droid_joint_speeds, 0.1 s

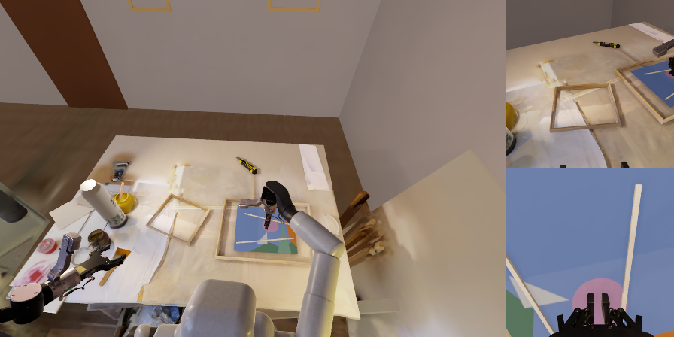R joints 102 18 -117 -59 38 46 70, 530 -131 28, -1 0 -100, 98 -21 -1, 10. L joints 79 42 -111 -122 -66 51 -58, 256 435 265, 77 -30 -57, -37 -93 -1, 71. Camera -44 -60 1093, 66 2 -75, 5 -100 2

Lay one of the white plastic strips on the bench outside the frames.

[0.00, -0.05, -0.02, 0.15, -0.02, -0.07, 0.02, 0.76, 0.00, 0.00, 0.00, 0.00, 0.00, 0.00, 0.00, 0.00]
